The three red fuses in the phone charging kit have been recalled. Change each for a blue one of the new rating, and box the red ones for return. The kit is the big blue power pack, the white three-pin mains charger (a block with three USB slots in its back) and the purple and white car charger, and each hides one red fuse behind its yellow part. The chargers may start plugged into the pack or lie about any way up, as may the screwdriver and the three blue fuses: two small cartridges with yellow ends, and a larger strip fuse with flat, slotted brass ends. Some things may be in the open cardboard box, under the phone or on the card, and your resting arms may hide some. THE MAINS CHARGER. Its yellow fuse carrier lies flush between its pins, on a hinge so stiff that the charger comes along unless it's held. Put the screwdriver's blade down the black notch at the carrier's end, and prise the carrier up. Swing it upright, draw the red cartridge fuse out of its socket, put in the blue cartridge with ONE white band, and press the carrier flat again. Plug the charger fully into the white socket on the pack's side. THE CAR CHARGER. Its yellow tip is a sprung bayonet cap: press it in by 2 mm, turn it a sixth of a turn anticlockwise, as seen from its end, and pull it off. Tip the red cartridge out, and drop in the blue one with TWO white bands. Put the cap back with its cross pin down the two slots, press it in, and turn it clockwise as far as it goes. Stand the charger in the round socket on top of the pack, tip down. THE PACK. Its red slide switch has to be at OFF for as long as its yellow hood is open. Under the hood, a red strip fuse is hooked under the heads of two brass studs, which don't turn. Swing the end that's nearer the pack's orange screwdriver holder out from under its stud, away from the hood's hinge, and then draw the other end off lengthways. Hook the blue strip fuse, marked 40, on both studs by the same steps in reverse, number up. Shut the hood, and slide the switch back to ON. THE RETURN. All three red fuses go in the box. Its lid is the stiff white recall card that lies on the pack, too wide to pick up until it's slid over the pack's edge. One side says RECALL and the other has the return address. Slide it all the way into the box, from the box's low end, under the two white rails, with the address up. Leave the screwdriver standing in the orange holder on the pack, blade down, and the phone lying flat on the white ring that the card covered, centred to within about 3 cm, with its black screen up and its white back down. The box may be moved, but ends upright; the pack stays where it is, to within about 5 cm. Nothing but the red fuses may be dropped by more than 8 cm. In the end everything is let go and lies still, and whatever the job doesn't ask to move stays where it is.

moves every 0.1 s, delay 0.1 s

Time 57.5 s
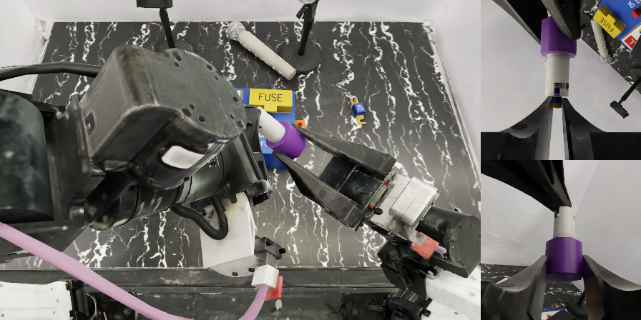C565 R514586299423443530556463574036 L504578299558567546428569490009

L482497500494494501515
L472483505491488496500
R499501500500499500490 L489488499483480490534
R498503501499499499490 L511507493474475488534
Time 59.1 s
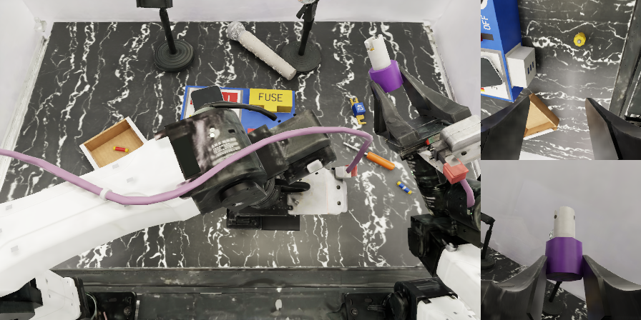C565 R553591328454449572588465531036 L505633294521596518508516402058

R501480494508500500490 L495588500479459513500
R499481493507499500490 L491582500481463514500
R499482494507499500490 L490562499486472512500
R499482494507499500490 L489546498489480510500
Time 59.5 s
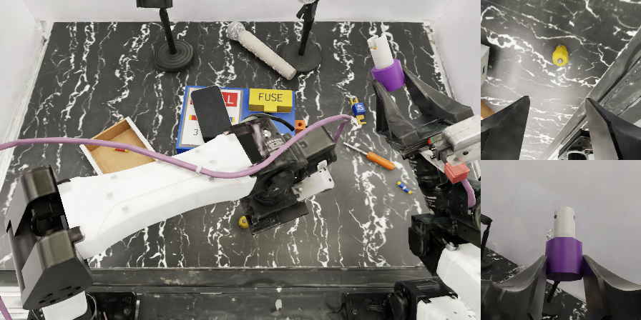C565 R553591328455448572589465530036 L506655295508600506541502409058

R499482494507499500490 L488530497493487508500
R499485495505499500490 L487521497494492507500
R499491497503499500490 L485519497495495507500
R499497498 L484518498495496508500
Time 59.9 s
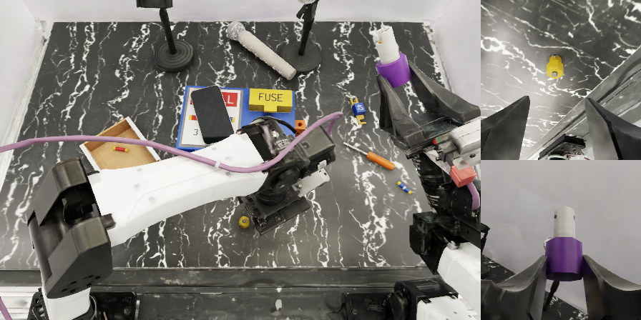C565 R553586327455444569589464528036 L507658295507600504548500412058

L484518498495497508500
R499502500 L483518498495497508500
R499502500 L484517498496498508500
R499503501 L487512498497498506500
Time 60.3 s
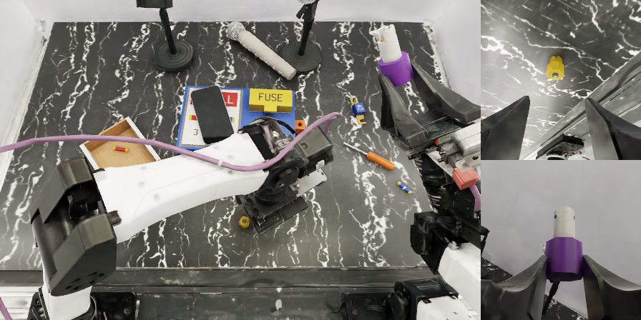C565 R553586326454443568588463528036 L505661295503600502550500414058

R499502501 L493504498498499503500
R500503501 L497499498
R500503501 L499498499
R500503501 L499498499
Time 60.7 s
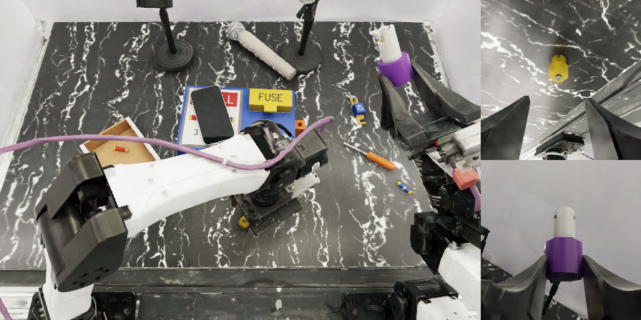C565 R553586326454443568588463528036 L504663295501600500551500414058

R500503501 L499498499
R500503502 L500498500
R500503501
R500502501
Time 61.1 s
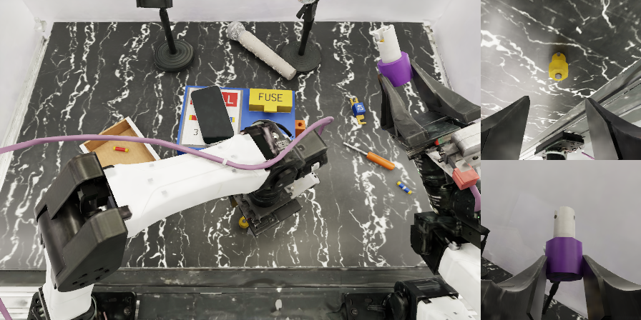C565 R553586326454443568588463528036 L503663295500600500551500414058

R500502501
L501498501
L501498501
L501498501
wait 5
L504506502501501498500
L506514503502500497500
L506521503502500498500
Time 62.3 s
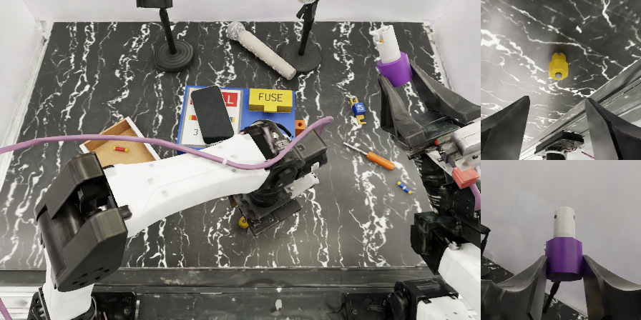C565 R553586327454444569588463529036 L503663295501600500551500414058

L504527502
L503529499
L501532497500501501500
L501527497
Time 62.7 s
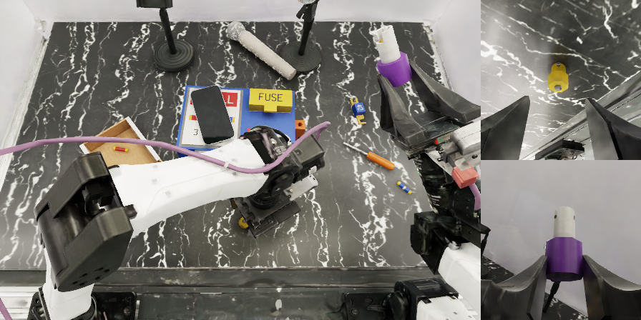C565 R553586327454444569588463529036 L503668295502600501551500414058

L502520498
L502514498
L501511498
L500511497
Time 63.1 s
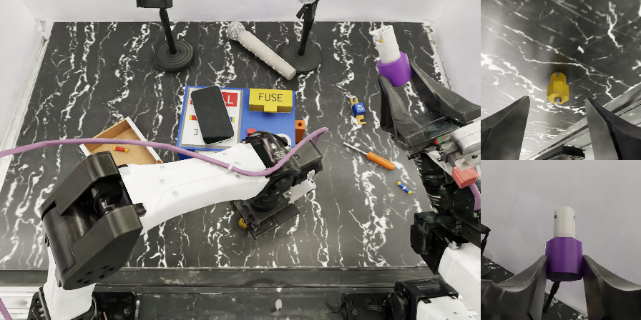C565 R553586327454444569588463529036 L504671295502600501551500414058

L500511497
L500510498500501501460
L500507499500500501460
L500504499500500501460
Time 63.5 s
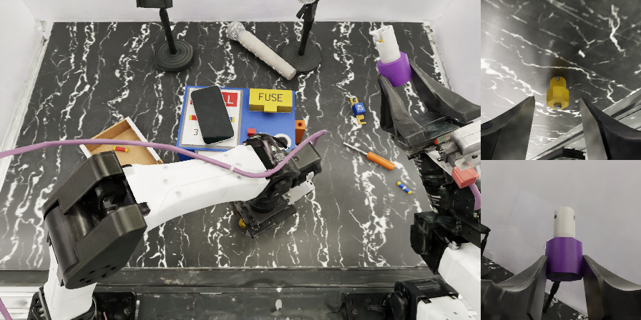C565 R553586327454444569588463529036 L503673295501600500551500414021

L501501499500500500479
L501501499500500500480
L501501499500500500480
hold
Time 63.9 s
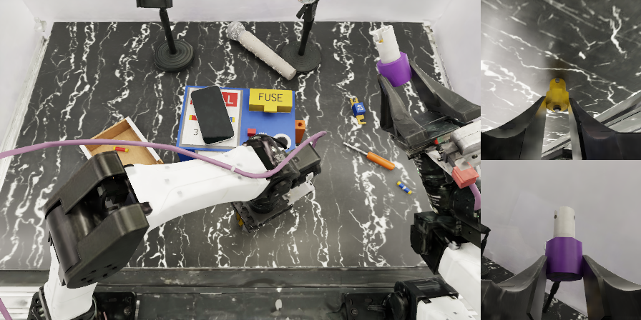C565 R553586327454444569588463529036 L503673295501600500551500414022

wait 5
L497493497499499502490
L493486494497498503490
L496464493496494498490
L500443493495491493490
L504419496495485484490
L505400499495480477490
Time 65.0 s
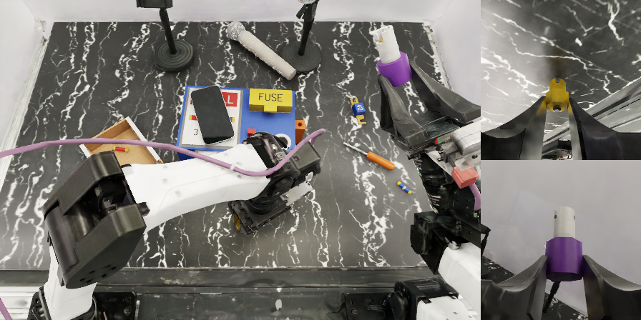C565 R553586327454444569588463529036 L503667292502600495555495417021

L501391500495477473490
L498392498493476473490
L497398494491478474490
L498402491490480475490
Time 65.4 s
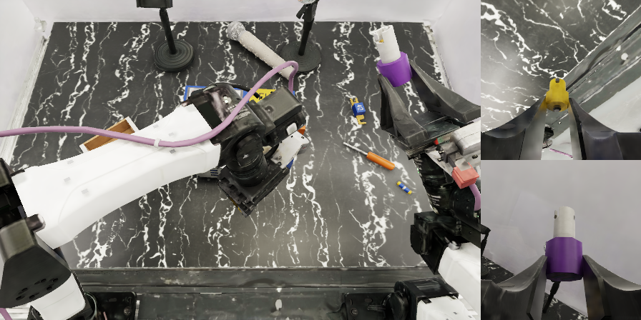C565 R553586327454444569588463529036 L504637295528596497569477432021

R494509502498499495490 L499402491490482474490
R490517504496498490490 L499400490490483472490
R465514489501490479490 L501393492492486467490
R442510475505482470490 L503388494493489462490
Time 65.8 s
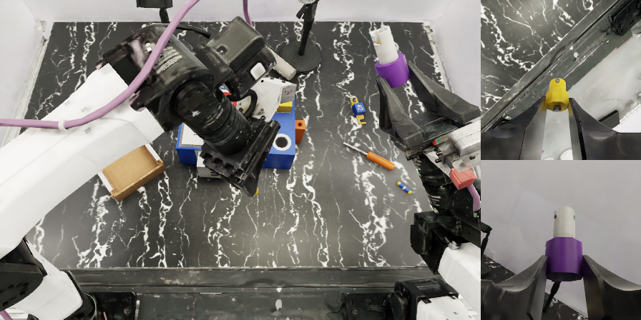C565 R551588327450447568586458530036 L505612296551586498572455447022

R423504462512475465490 L486394495495491456490
R416496454519470463490 L469404494496493453490
R419492458524470467490 L442433501500488455490
R422492460527470471490 L429453509506483456490
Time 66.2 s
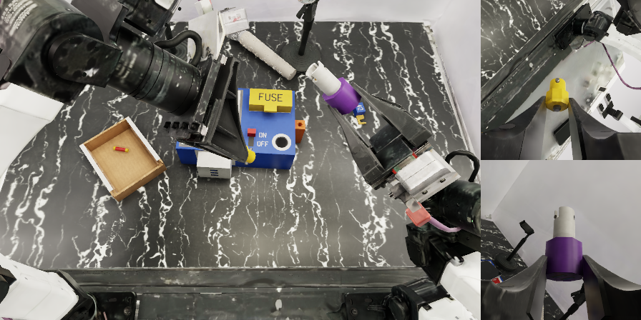C565 R528586313419458541557430543036 L495589298579561505558428462022

R428506467522472476490 L451478506507488466490
R435517472518475480490 L479491501508495474490
R454515479513482486490 L505488497509504482490
R470508484510488491490 L509487499507506488490
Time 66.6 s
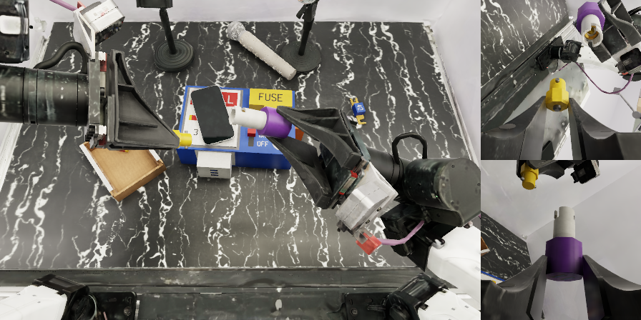C565 R506593304404474510527414544036 L481590300589541519545416471021

R485495490509493496490 L506481500508504491490
R492490494507497499490 L504480498508504493490
R495491497505498500490 L503483497507503494490
R496491498503499500490 L502486496506503495490
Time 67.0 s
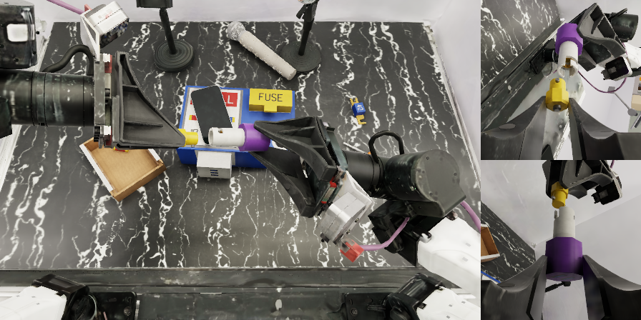C565 R504594302403477504523411540036 L482588301591537519541414469022

R496492498 L501488496505503496490
R497491498 L500491496504502497490
R497492498 L500494497503501499490
R498496499 L500497499
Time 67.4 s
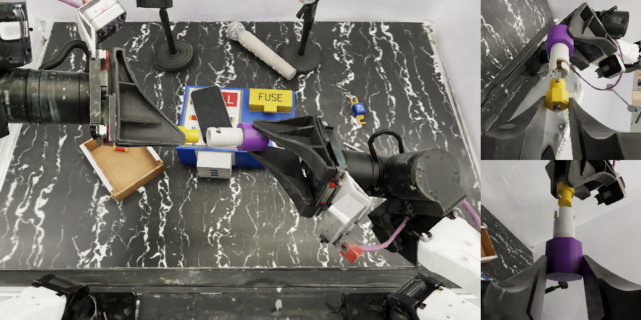C565 R503592302403476502523411538036 L483585300593533518537414464022

hold
hold
hold
hold
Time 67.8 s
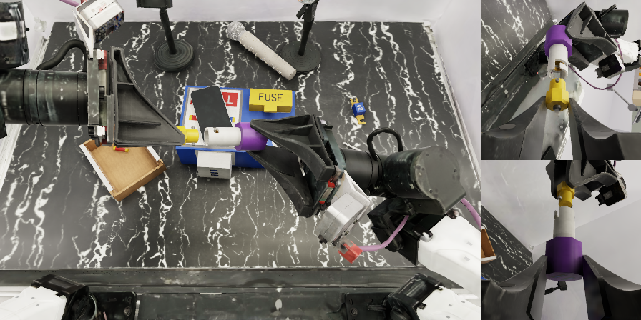C565 R502592302403477502522411539036 L483585300593532518537414464022

hold
R501498500
hold
hold
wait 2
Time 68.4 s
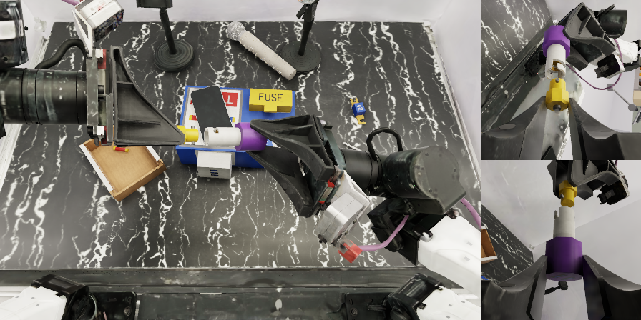C565 R502592302403477502522411539036 L483585300593532519537415463022

L499502501
L499502501
L499502501
L500502501
hold
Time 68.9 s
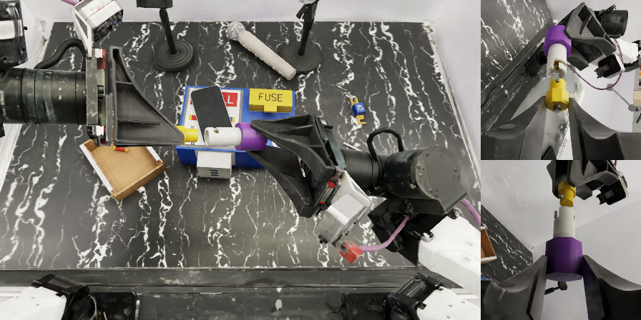C565 R503592302403477502522410539036 L483585300593533519537415463022

hold
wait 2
L503501500500501498490
L506500501
L507503500500501497490
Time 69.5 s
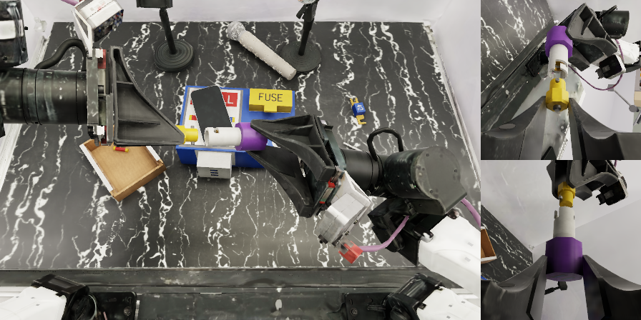C565 R503592302403477502522410539036 L483585300593532519537415463022

L508506499498501497490
L505507500497501498490
L503504499498500498490
L502500499
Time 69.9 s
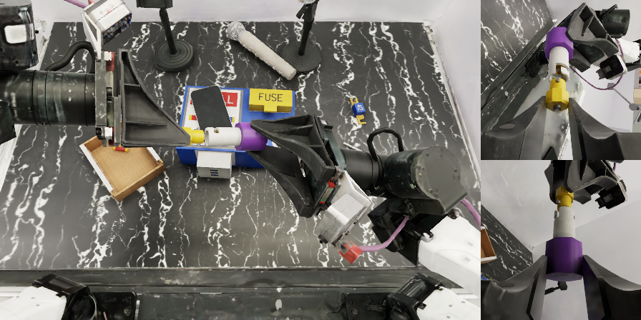C565 R503592302403477502522410539036 L484586300593532518536415462022

L502501499
L502501498
L501502498
L501501497
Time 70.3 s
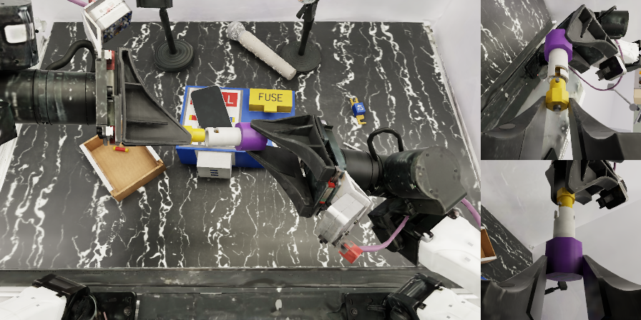C565 R503592302403477502522410539036 L485586300593531518536414463022

L500499498
L500498498
L500499499
hold
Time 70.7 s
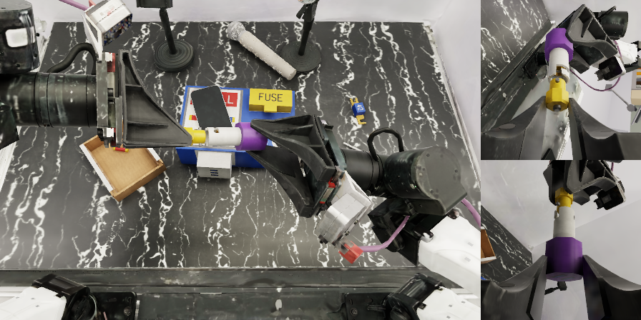C565 R503592302403477502522410539036 L485586300594530518535414463022

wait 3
L501501500
L502502500
L503502501
L504502501
L504501502
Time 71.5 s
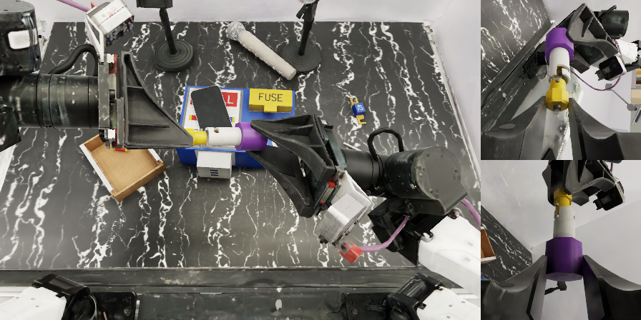C565 R503592302403477502522410538036 L485587300594530517535414463022

L504501503
L505502503
L506503502
L506504502
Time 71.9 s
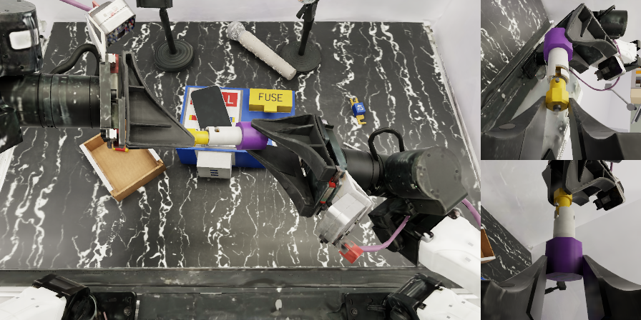C565 R503591302403477502523410538036 L486586300594530518534414463022

L505504502
R498501499 L504504501
R498501499 L504504501
R498501499 L504504501
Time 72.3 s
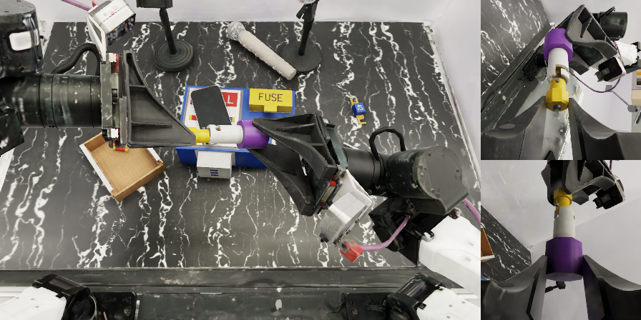C565 R503591302403477503523410538036 L486586300594529518534414462022

R498501499 L504504501
R498501499 L504504500
R498501499 L504504501
R498501499 L499503499
R498501499 L494501497498500502490
R498501499 L491499498499500502490
R498501499 L488496499500499502490
R498501499 L489494499
R499502499 L492492500
L496492498
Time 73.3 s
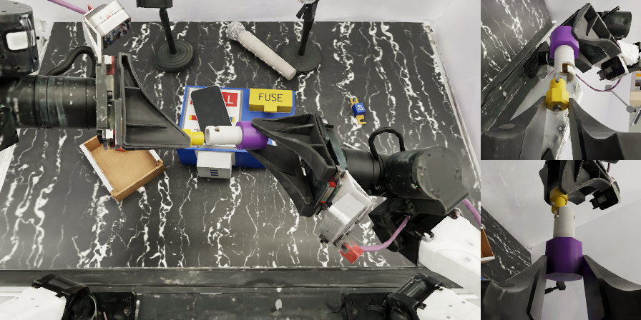C565 R503591302403476502523410538036 L484587300593531519536414465022

L497493498
L497493499
L497492499
L497493500
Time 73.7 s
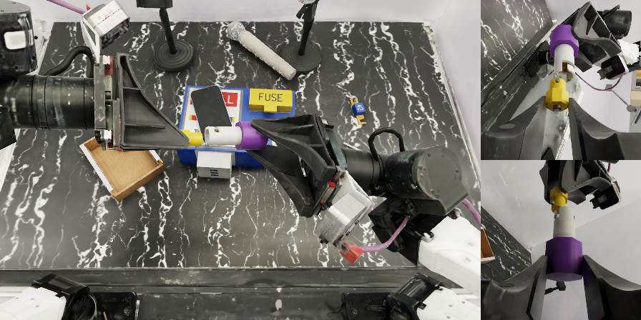C565 R503591302403476502522410538036 L484586300593531518536414464022

L498496500
hold
hold
hold
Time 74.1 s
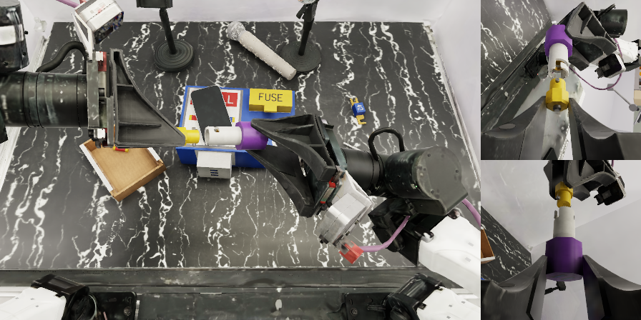C565 R503591302403476502522410538036 L483585299593531519536415462022

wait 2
L504501501
L509501501
L508502501
L507502502
L504502504
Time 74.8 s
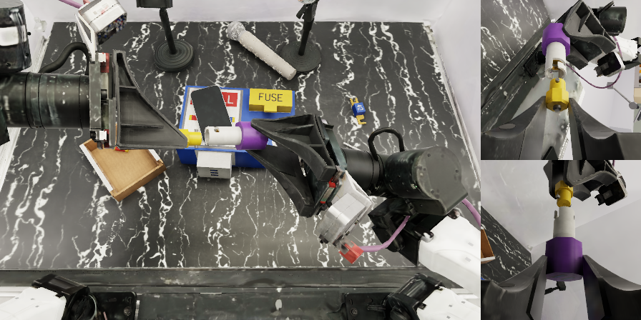C565 R503591302403477502522410538036 L484585299594530517535415461022

L504503505
L504503505
L503503505
L503504504
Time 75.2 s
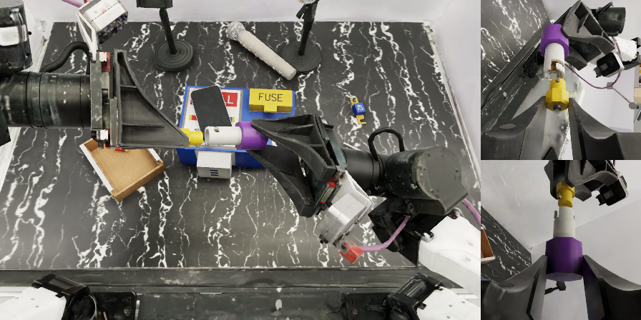C565 R503591302403476502522410538036 L485585299594530518535415461022

L501504504
L501504503
L500504502
L500503501
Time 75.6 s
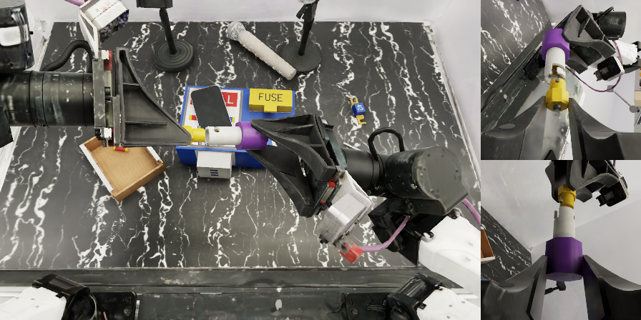C565 R503591302403476502522410538036 L485585300593531520536415462022

L500503500
hold
hold
hold
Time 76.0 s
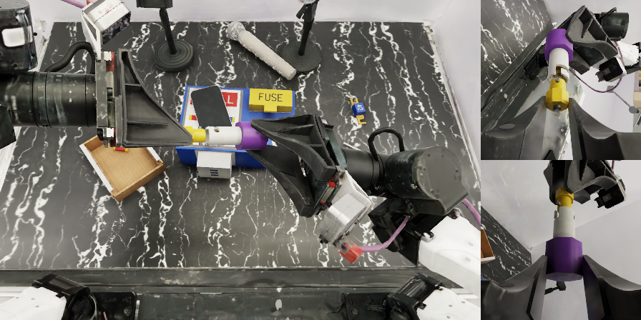C565 R503591302403477502522410538036 L485586300593531519536415463022

hold
L501500500
L503501501
L503501501
L503501501
L503501503
L503501503
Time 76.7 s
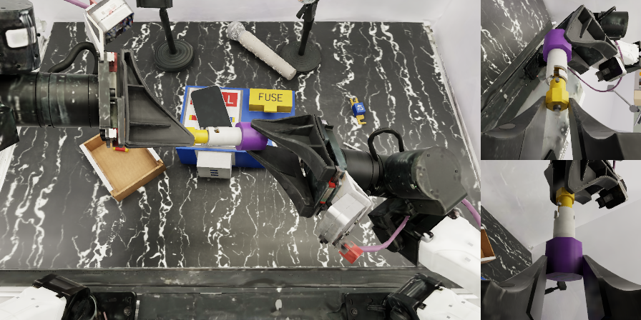C565 R503592302403477502522410538036 L486586300593531519536415462022

L504502502
L505503502
L504502501
L503501501
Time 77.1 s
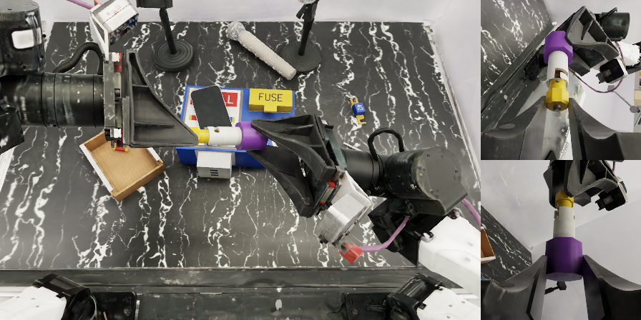C565 R503592302403477502522410538036 L487587300593531519536415462022

hold
hold
hold
hold
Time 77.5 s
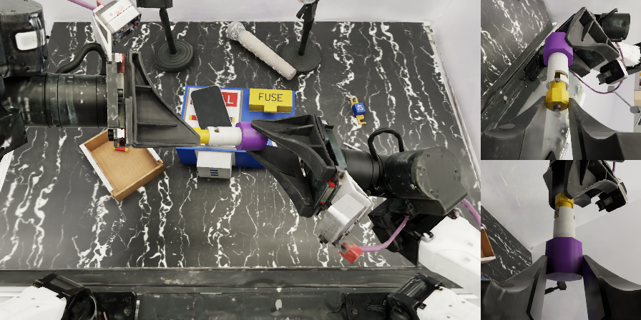C565 R503592302403477502522410538036 L487587300593531519536415462022

L502499500497499499490
L504498499495498499490
L503499500487495497490
L502499501481493496490
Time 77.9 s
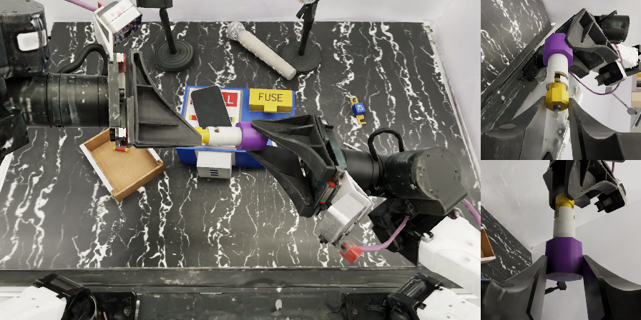C565 R503592302403476502523410538036 L488587301593531519536413467021

L500501501482494497490
L499502499486495498490
L499501499498499500490
R499498499503500500490 L499501499509504502490
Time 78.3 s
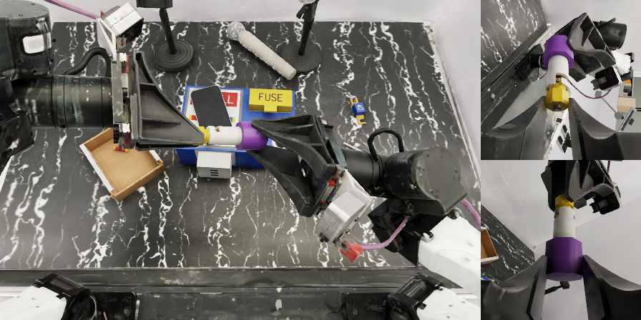C565 R503592302403477503522412541036 L488588301593531520536410474021

R500498499503500500490 L499500499520507504490
R500497499 L500499499529510506490
R500497499 L501496497529511505490
R501496499 L501492496526509504490
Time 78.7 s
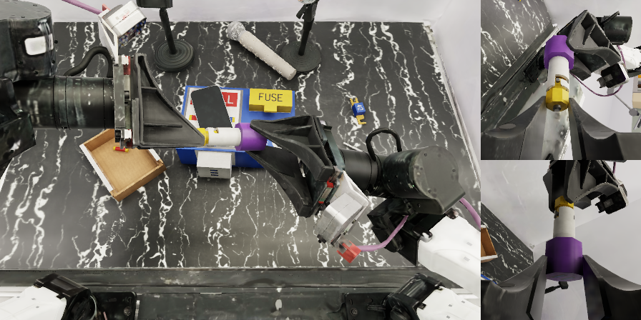C565 R502593302403478502522410538036 L489588301593531519537417457021

R501496500 L500492498511504501490
R501497500 L499493500499499500490
R501497500 L499495500490496498490
R501497500 L499496501486495497490
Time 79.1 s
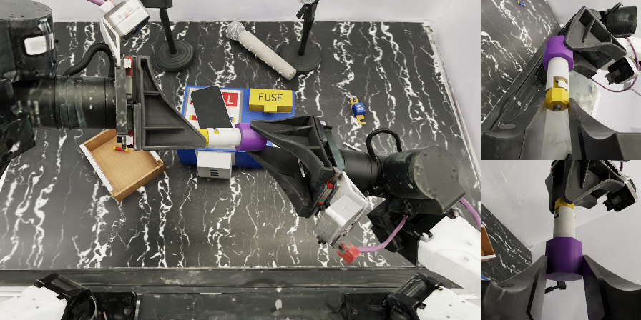C565 R502592302403477502522410538036 L489588301593531519536420453021

R501497500 L499497501488496498490
L499498500492497498490
L499498500495499499490
L499499500497499499490
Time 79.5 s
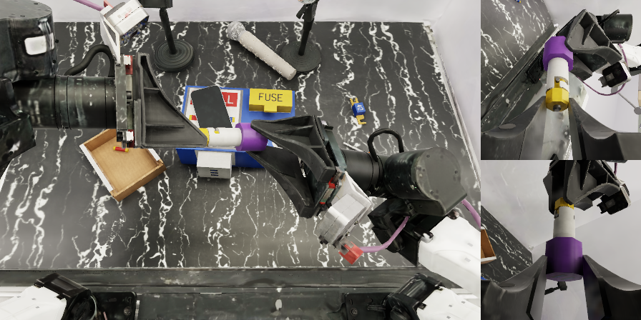C565 R503592302403477502522411539036 L489587301593531519536415461021

hold
hold
hold
hold
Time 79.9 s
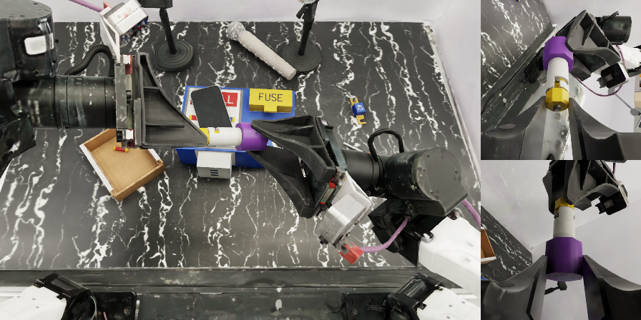C565 R503592302403476502523411539036 L489587301593531520536415463022

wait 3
L503500499
L506500499501502500490
L506503500506503502490
L504505502511504503490
L504504502527509506490
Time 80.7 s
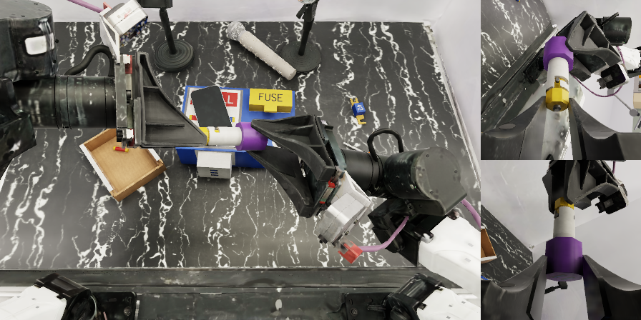C565 R503592302403477503522411539036 L489588301593531520536415462021

L504503502541514509490
R499498499 L504501502552517511490
R500496499 L503498502558519512490
R500495498503499501490 L503497500560520513490
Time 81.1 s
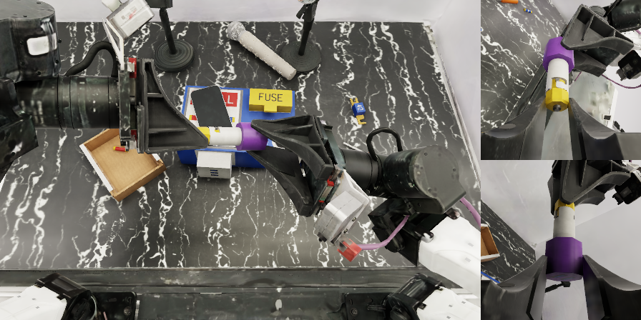C565 R503593303403478504522411541036 L490589302593530519535439429021

R499495497503499501490 L503497500561520513490
R499495497503498501490 L503496496556519512490
R498495496503498501490 L504496493550518510490
R498495496503498501490 L503496494535514507490
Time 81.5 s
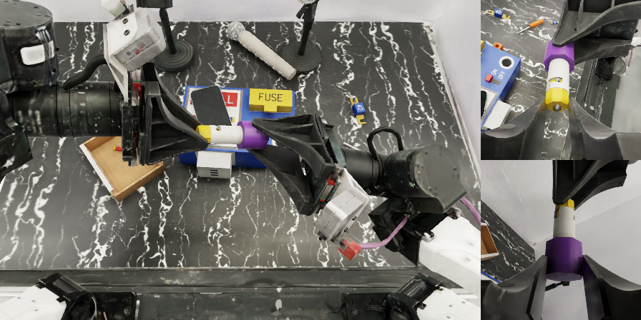C565 R503593303403478504522411540036 L490588301593531520525487404021

R498496496 L503498494522510505490
R498499497 L503501494510506503490
R498500498 L502503494503504502490
R498500498 L499502494499502502490
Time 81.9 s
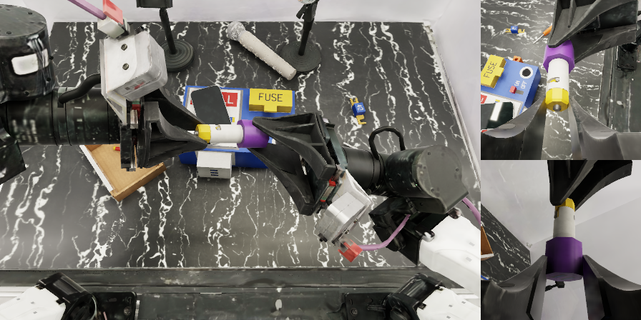C565 R503592303403477503522410537036 L490587301594530519520501402022

R498500498 L495501494496501501490
R499501498 L493499495495500501490
L492498496495500500490
L494497496496500500490
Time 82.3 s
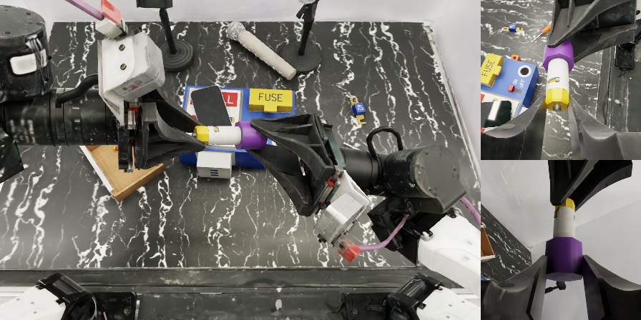C565 R502592302403477502522410538036 L489588300594530518519498402022

R502499500 L496496497
R502499501 L497496498
R502499501 L497496498
R502499501 L497496498
